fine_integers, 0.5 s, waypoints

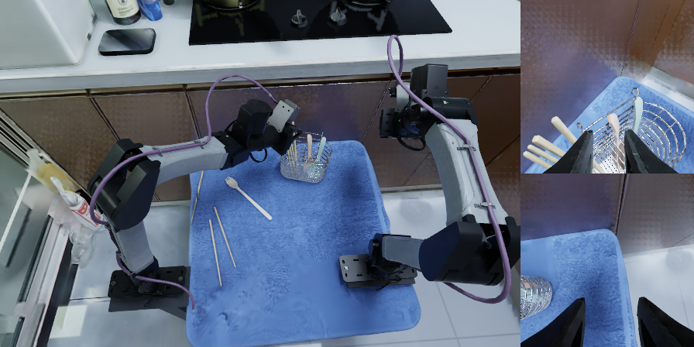R 298 -350 254, 58 -8 -81, -13 -99 0, 35. L 343 -112 206, 48 -78 -40, -81 -57 14, 20. Camera -186 10 840, 53 -2 -85, -6 -100 -1
29793,-34977,25410,29446,-1987,9448,3457,34263,-11205,20629,20140,-9366,12094,2044

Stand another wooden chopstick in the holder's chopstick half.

29798,-34963,25366,29435,-1946,9472,3516,29832,-2735,22609,23879,-6190,7894,2114
